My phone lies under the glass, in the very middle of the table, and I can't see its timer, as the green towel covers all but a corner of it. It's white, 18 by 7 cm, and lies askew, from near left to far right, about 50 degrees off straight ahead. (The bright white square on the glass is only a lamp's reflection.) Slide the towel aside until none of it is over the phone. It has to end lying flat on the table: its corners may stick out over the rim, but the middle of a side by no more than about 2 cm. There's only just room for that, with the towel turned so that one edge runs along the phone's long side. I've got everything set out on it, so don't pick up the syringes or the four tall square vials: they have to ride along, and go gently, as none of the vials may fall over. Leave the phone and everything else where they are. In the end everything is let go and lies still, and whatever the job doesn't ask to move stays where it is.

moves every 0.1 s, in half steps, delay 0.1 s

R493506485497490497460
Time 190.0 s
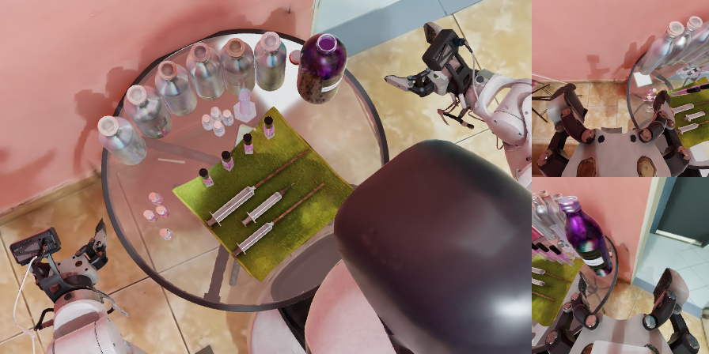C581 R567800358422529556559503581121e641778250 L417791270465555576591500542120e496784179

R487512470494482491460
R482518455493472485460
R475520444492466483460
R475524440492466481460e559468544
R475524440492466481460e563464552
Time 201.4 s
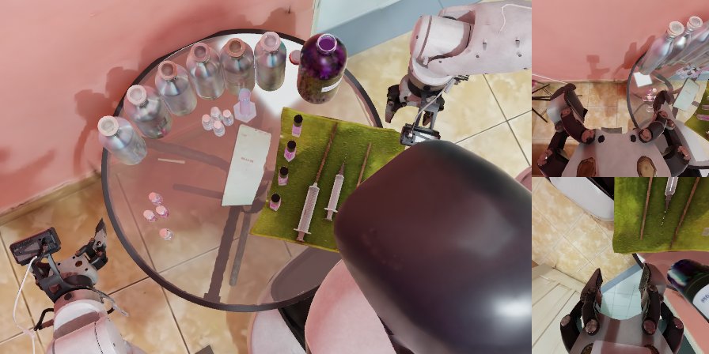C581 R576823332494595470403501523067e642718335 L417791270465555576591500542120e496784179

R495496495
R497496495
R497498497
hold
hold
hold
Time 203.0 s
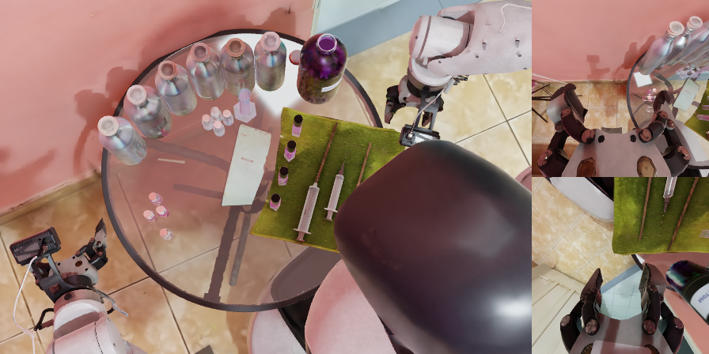C581 R576823331494595469403501523067e642718335 L417791270465555576591500542120e496784179

done
